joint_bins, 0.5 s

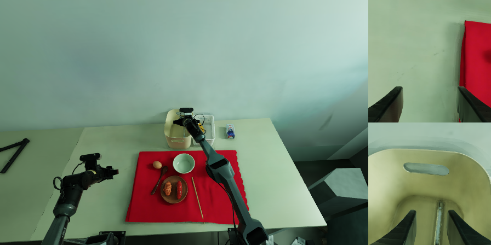R joints 25 153 -147 -16 40 31, 641 -55 140, 78 16 -61, 9 -99 -15, 31. L joints 7 62 -46 -2 46 2, 266 328 217, 56 6 -83, 11 -99 0, 56. Camera -76 -53 920, 67 0 -75, -3 -100 -3

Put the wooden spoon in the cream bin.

127 74 202 122 118 136 82 83 133 140 141 126 103 140
